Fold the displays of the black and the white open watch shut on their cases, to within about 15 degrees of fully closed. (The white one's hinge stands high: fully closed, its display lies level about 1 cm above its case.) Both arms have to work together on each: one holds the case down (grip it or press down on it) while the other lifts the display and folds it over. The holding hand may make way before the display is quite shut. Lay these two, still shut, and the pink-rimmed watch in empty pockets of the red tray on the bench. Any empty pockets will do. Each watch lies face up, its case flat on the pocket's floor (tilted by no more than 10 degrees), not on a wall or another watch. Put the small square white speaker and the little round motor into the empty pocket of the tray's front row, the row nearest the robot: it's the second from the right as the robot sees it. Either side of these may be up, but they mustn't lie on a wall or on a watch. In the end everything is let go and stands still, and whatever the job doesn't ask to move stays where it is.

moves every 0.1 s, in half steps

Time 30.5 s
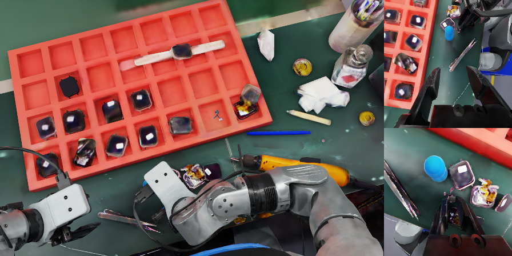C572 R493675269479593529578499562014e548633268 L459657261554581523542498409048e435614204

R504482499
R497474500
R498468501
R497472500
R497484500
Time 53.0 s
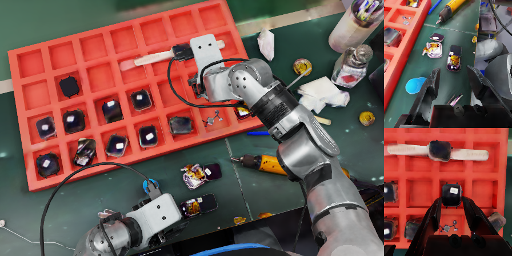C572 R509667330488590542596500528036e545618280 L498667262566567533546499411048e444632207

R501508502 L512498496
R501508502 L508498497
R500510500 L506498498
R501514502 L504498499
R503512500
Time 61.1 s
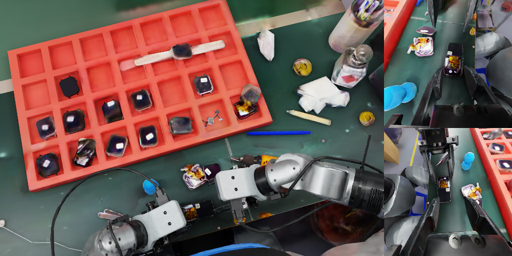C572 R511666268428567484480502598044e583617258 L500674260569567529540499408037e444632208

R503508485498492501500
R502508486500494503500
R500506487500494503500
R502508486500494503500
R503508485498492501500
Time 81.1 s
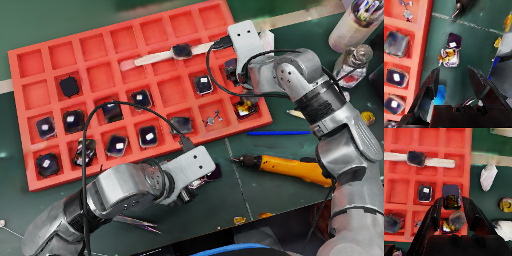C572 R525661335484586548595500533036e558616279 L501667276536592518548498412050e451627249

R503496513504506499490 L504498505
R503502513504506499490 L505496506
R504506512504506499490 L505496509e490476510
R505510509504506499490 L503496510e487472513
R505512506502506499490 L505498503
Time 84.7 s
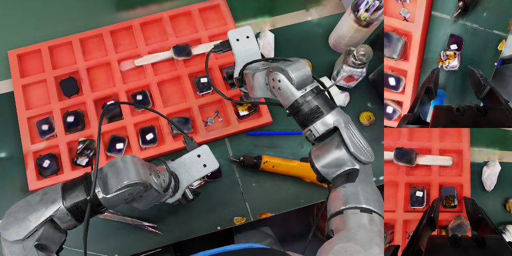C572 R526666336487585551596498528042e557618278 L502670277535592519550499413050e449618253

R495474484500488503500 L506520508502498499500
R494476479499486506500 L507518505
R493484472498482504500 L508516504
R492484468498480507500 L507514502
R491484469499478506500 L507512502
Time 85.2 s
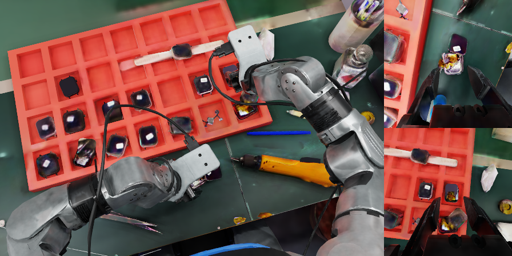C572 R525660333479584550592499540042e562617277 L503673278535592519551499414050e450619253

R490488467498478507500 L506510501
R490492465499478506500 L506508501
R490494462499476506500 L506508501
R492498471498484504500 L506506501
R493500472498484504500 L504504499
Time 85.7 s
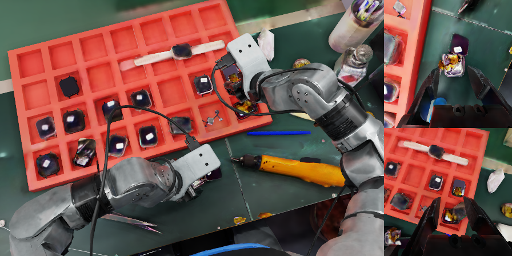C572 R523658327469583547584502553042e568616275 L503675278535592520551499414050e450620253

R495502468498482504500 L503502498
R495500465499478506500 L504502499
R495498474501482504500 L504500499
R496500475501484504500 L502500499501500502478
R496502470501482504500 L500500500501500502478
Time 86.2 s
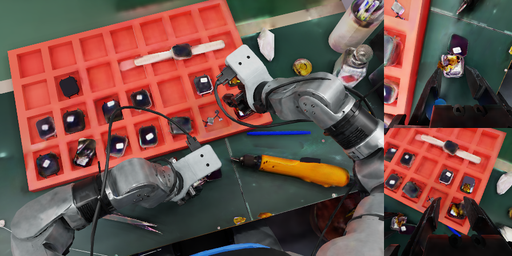C572 R522657320459582541576505565042e572615273 L504675278535591520550499414039e450620253

R497502467501480504500 L502500499500500500488
R496500472501482504500 L500498500500500500491
R495500474501482504500 L500498500500500500491
R498502471501482504500 L500498500500500500491
R497504467502480503500
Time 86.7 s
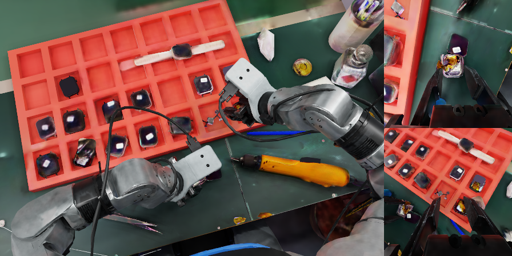C572 R521657313451580535564506576042e576614270 L504675278535592520550500413038e450621253

R497502474502484503500
R497502474501482504500 L500498490499496498490
R498502471501482504500 L498498478500494500490
R498504468501478504500 L496498470499492498490
R497502474501484504500 L494496477500494500490
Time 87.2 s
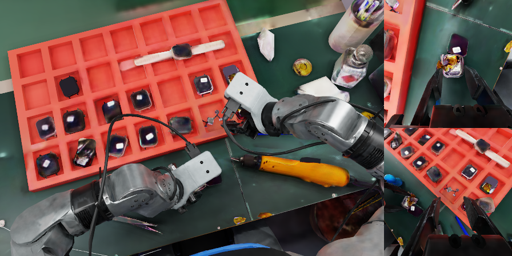C572 R519657307444578528552507585042e579613267 L504675275535591521553499415038e450622251

R499502476502484503500 L494498477500492500490
R498502471502482503500 L495498474500492500490
R497504467502478503500 L494500467500490500490
R497504474501484504500 L496498475500494500490
R499504473501484504500 L497500474499494498490
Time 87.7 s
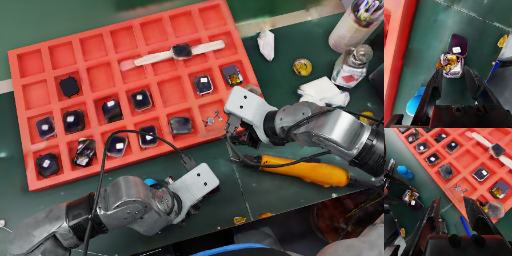C572 R518657301438576520539507592042e581612265 L503674270533591523558500418038e448625247

R499502470501482504500 L496502472500492500490
R497502467502478503500 L494504467497490500490
R497502474501482502500e506508488 L496502472497492500490
R499504473500482503500e506508488 L498500484
R500504472500482503500 L501500492
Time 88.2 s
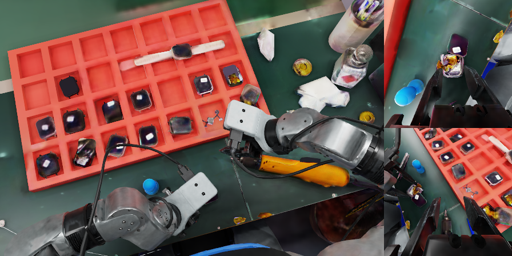C572 R516657294433574511524507597042e582612264 L502674265532591525562500422038e447626244

R499502470502480503500 L501502494
R499504473502484503500 L501502494
R499506473500484503500 L501502494500500500514
R498506468500482503500 L501502494500500500510e502510493
R498508466500478503500 L501504494500502500505
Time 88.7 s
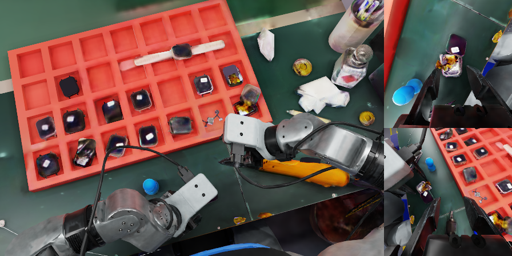C572 R515657288430572502509506599042e583611262 L502674265532591525562499422047e446627243

R500506472500484503500
R500508472500484503500 L498500504507500492500
R501512469500482503500 L498500501513500484500
R498512466501478504500 L500498503518500478500
R500510474500486503500 L502496506518500484500
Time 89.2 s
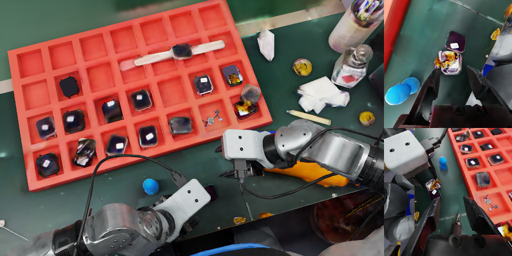C572 R514657282428569492493504600042e583612262 L501675264539587530563498422047e443627237

R500514477500486503500 L505496506518502484500
R500516477498486501500 L506498501516502482500
R500518474498484501500 L501500502518502481500
R503516478498488501500 L506498501515502483500
R501516482498488501500 L506498501514502486500
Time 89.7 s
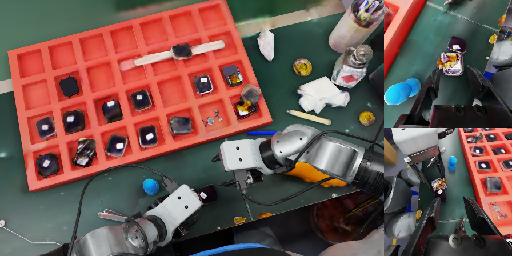C572 R513659278428568485482503598042e583613262 L501674265550577539562499422047e439626228

R502518483498490501500 L503498498513502484500
R502520483498490501500 L500500497513500487500
R502516486500490503500 L500500497513500487500
R503516485498492501500 L503502498511502488500
R503514488497494500500 L499502496508502491500
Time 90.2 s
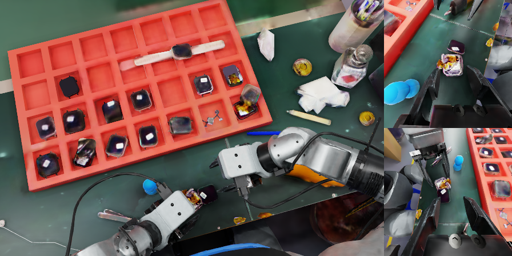C572 R512662276429567480474501596042e582615262 L501674265557568546563500422047e437625223

R503514488497496500500 L499502496
R503516488496494501500 L499504496
R503514490498494501500 L499504493
R504516489497494500500 L499506493
R501514489498494501500 L501504492
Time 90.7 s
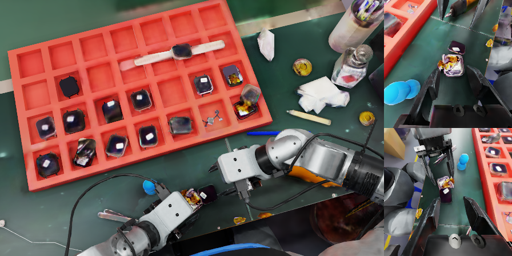C572 R512664274430567476469501595042e581616262 L501674265558567547562500422047e437624222

R501514489498494501500 L501502494
R501512489498494501500 L501502494
R501514489497494500500 L500502497
R501514489497494500500
R503514490498494501500
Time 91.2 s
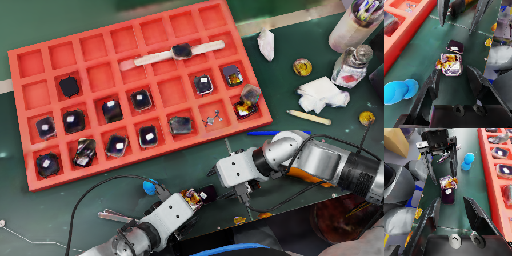C572 R512666272430566472463501593042e580618262 L501674264558567546562500422047e437625222

R503510490
R502508493
R502506493
R502506493 L500500500498500501482
R502504493 L500500500498500501482
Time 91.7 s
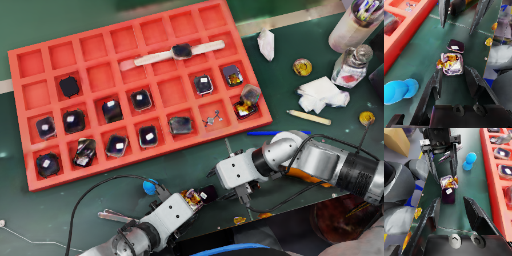C572 R512666272431566472462500592042e580619262 L501674264558567546562500421038e437625222

R502504493 L500500500500500500490
R502504496 L502498499500500500491
L502498499500500500491
L502500499499500498491
hold
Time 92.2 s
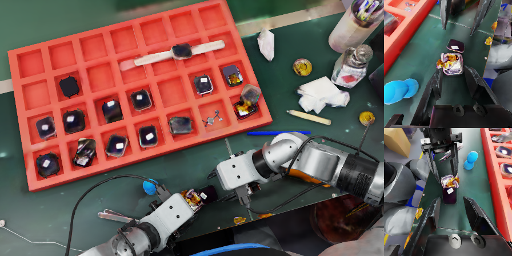C572 R512667271431566471462501593042e580619261 L501674264558567546562500421038e437625222

hold
hold
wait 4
R499512498500496500506
R498524497500494500506
R498532494499494498500
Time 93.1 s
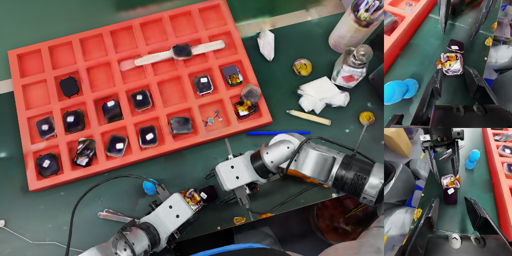C572 R512669271431565469461501592046e579621261 L501674264558567546562500421038e437625222

R500524497
R500518497
R496516498
R495514497
R496514498
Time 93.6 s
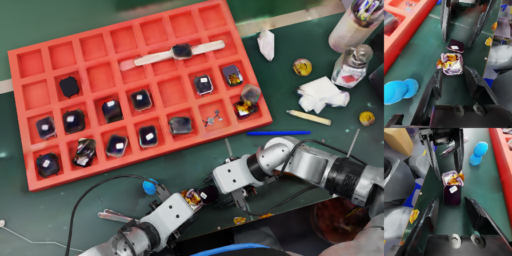C572 R511673270431565468459502591046e577623261 L501674264558567546562500421038e437625222

R498508501
R498504501
R500500500501500502485
R499500498501498502485
R498500501500500500491
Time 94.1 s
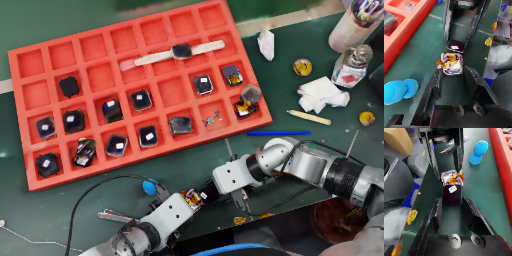C572 R511674270431565468459501591035e577623261 L501674264558567546562500421038e437625222

hold
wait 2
R503498500
R504494502
R507488502
R508484504
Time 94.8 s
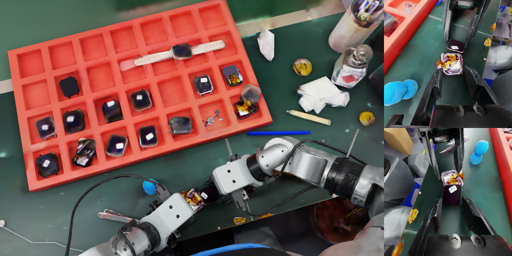C572 R511673270432566468459502591035e577623261 L502674264559567546562499421038e437625222

R505480503
R504480502 L497502500
R502478503 L494504499
R500478503 L494504499
R497478502 L494504499
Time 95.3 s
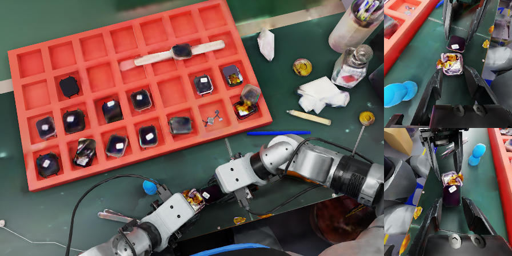C572 R513671270432567468460502591035e579621261 L502674264560566545561499421038e437625222

R496476501 L494504499
R494474502 L496502501
R493474501 L496502501
R490474500 L496502501
R489474499
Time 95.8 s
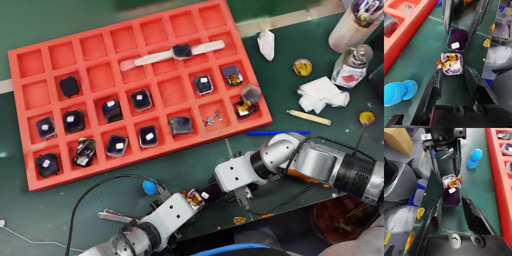C572 R512668270433567469460503592035e579619262 L502674264559567545561499421038e437625222

R486476498
R485476497
R483476495502498506500
R482476494501498507500
R479478493499498508500
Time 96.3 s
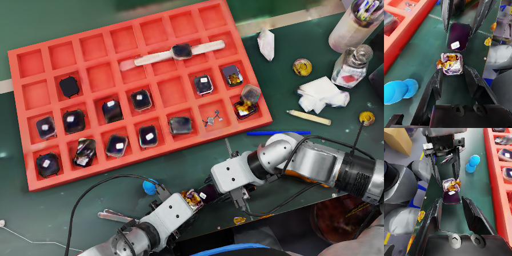C572 R510665270433567469460502592035e579619263 L501674264559567545562499421038e437624222

R479480493498498507500
R473484491498498507500
R469484489499498508500 L503498500
R466490486497502510500 L503498500
R467496488498506507500 L503498500
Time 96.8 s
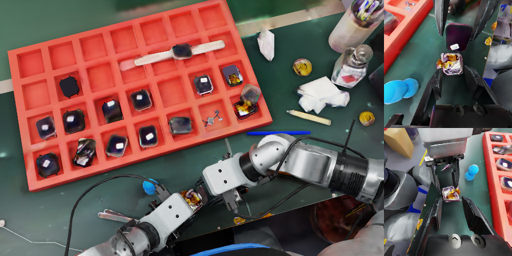C572 R505663268431565468459501591035e577620263 L501675264558568545562499421038e437624222

R470504488497510505500 L503498500
R474508490497512502507e488526489 L504498499
R478514492498512501500e490526485 L504498499
R482518494500510500500
R488516494502508499500
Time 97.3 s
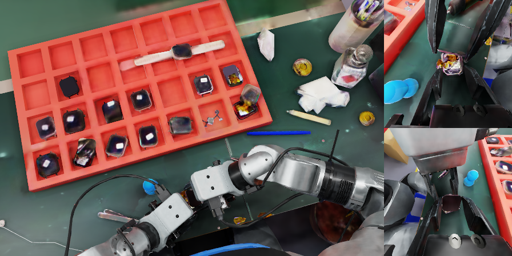C572 R500665266427563473466502594035e575625262 L501675264558567545562499421038e437624222

R492518496500508500500
R498514497 L503498500500500500514
R499510498 L503498500500500500511
R502508499 L498488494502500499507
R502508499 L493478491
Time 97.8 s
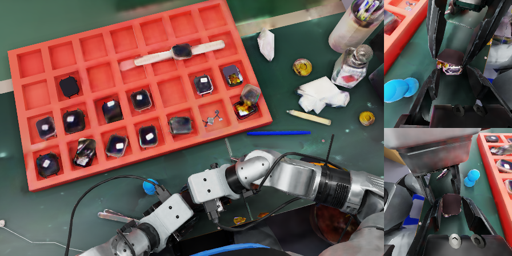C572 R499667266426562474468501595035e574626261 L501674264558568546562500422048e437624222

R502506499500502497500 L487472487
R502506499 L487468490
R503506500 L492476493
R502510499502504496500 L494476492502504493460
R502512499503506490500 L491476492504510492460
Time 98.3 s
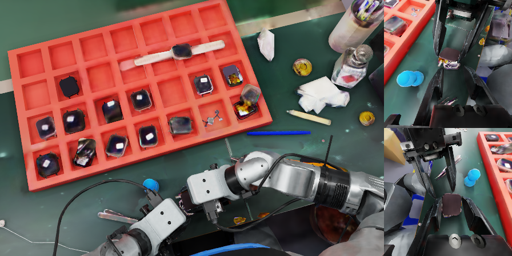C572 R498667266426563476470501595035e574627261 L498669261559567545561499421024e434618219

R502514499503506488500 L485470491507512489474
R503512500503504488500 L492472496508512491493
R504512499503502490500 L496474508508510491500
R504512499503500490500 L498478520508510494500
R502512499503500490500 L494478528508510494500
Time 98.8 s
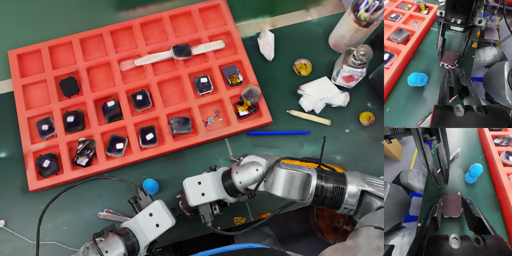C572 R498670266430569479472501596035e573627262 L497664262567561543555499416005e432613217

R502512499503500488500 L494478531508510494500
R502508499503500490500 L495484522503506495500
R503506500501500494514 L505490516505502493500
R503504500500500497512 L518494514505500491500
R499498498501500502507 L524496517507500492500
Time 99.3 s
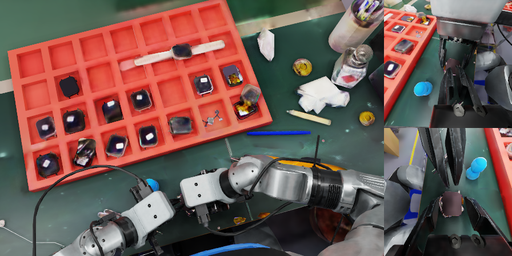C572 R499671266434573480473502596046e571627262 L499661265573555542551498414005e433614219

R500496500 L520506515
R503494500501500504500 L516514513
R503494500 L505526506499498506500
R500494500499498506500 L497532502499498508500
R498494501 L491534502497500510500
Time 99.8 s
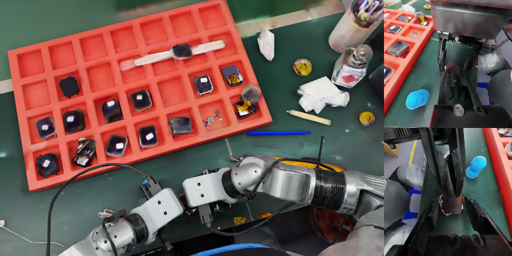C572 R500671266434572480473501596046e572627262 L502664267572554543552499414005e434619221

R498496501 L493532501498500507500
R500496500 L493530501498500507500
R499496498 L494520502
R499496498 L497510502
R497496500 L497504502
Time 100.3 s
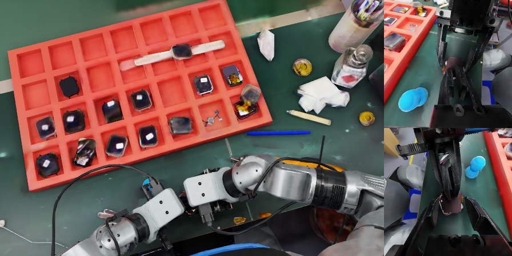C572 R500671266433572480473501596046e573627262 L501669267570557542552499415005e435621221

L490498497
R497498500500500497500 L485494497
R497500500502500493500 L482490494
R497500500502500493500 L485488497
R498502497502500493500 L489484499
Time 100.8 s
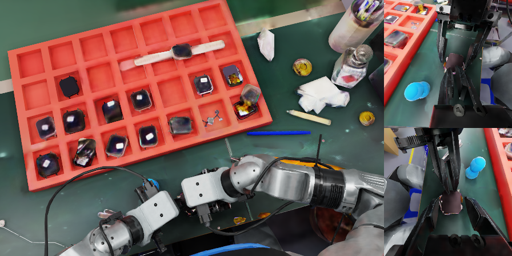C572 R500671266435573480472501596046e572627263 L499668266570558542552500414005e434619220

L490486500
R497500500502500496500 L489486499
R497500500502500496500 L489488499
L492488499
R499500498501500494500 L492490499
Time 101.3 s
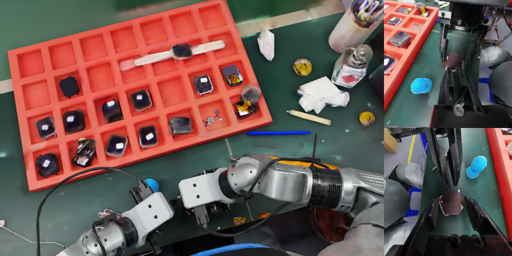C572 R499671266437576481473501596046e571627264 L497666265570558542551500414005e433616219

L490490500
R499500498501500494500 L490490500
L490488500
R499500498502500496500 L490488500
R499500498501500494500 L489490499
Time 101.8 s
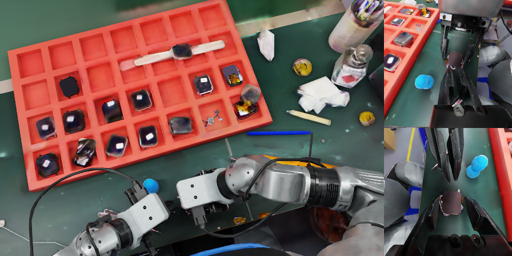C572 R499671266440578482473501596046e570627264 L495665264570558542551500414005e432613218

L490490500
R500502500501500494500 L490490500
L493492501
L496494501
L497496502
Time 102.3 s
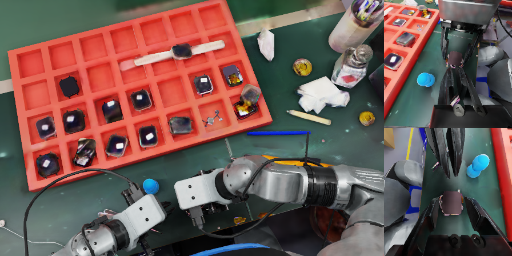C572 R499671266442579482473501596046e569627265 L494664264570558542551500414005e432612217

L497498502
L497498502
L497498502
L497498502
hold
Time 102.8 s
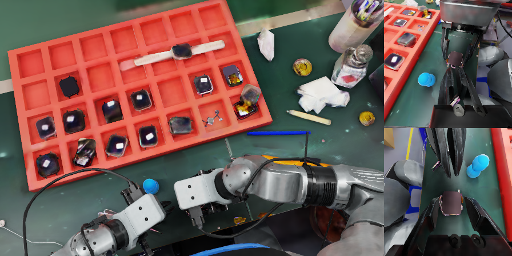C572 R499671266442579482473501596046e569627265 L494663264570558542552500414005e432611217

hold
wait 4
R499500498501502502492
R499500498501506502492
R499500498498504501481
R501500502500504500485
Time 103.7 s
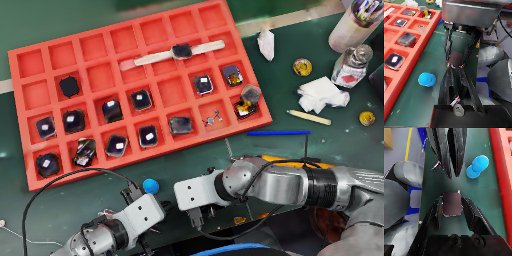C572 R499671266441579484474500597034e569628265 L493663264570558542552500414005e432611217

R501500502500502500491
R501502502500502500491
R501502502500500500491
R506490501
R510478503
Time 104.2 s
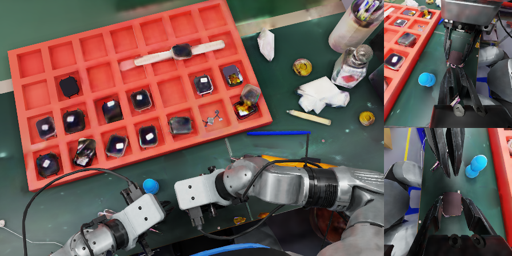C572 R499671266441579484475500597034e569627265 L493663264570558542552500414005e432611217

R510474503
R508472501
R510470503
R510474503
R506484501
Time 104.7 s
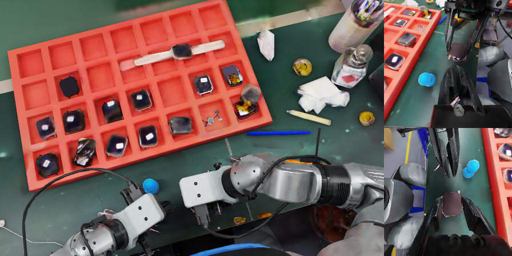C572 R501665267441579484475500597034e571625265 L493663264570558542552500414005e432611217

R501492502
R501496502
hold
hold
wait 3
R499498511500508497490 L495492497500500500540
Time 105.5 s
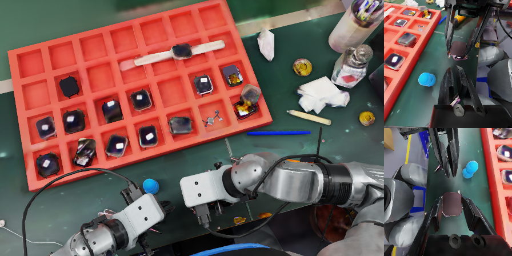C572 R502664267441579484475500597034e571625266 L493663264570558542552500414012e432611217

R498496520501518494490 L489484493500500500540
R495496527501524492490 L487476490499500498531
R497494528501524492490 L491474489500502497512
R498496530501524489490 L491474489
R498498530500524490490 L491474489
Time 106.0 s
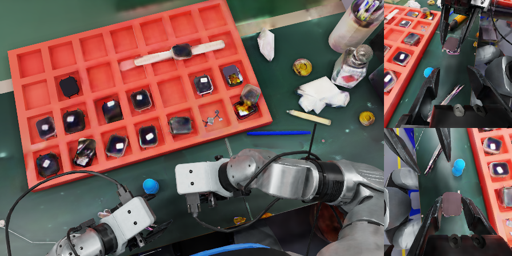C572 R500663272444582494491501600034e567627267 L489659262569559542552500414049e431605215

R499500531500524490490 L495482494
R500500533501526489490 L500490497
R500500536501528492490 L504496499
R500502536499530493490
R501502540501530494490
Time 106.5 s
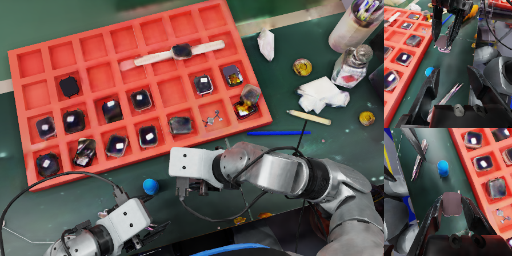C572 R499662278448585504509501600034e560630267 L489657262570558542551500414049e431602214

R502504529499524496490
R502504532502524496490
R499502534500526497490
R495502529496528498490
R495502519497520500490
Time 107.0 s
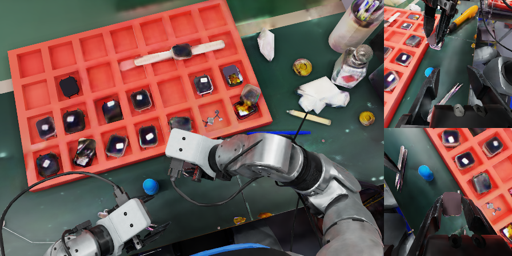C572 R499662286451586515528500596034e556631268 L489657262570558542551500414049e431602214

R495502519497520500490
R494500528500524500490
R492498532498528501490
R496500524497520500490
R496500524497520500490
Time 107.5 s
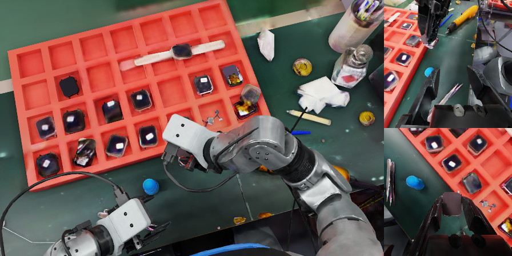C572 R498662291454586522543500590034e553631269 L489657262570558542551500414049e431602214

R495500527499524498490
R494500531498528501490
R496500524498520501490
R494500525500520500490
R492498529500522500490
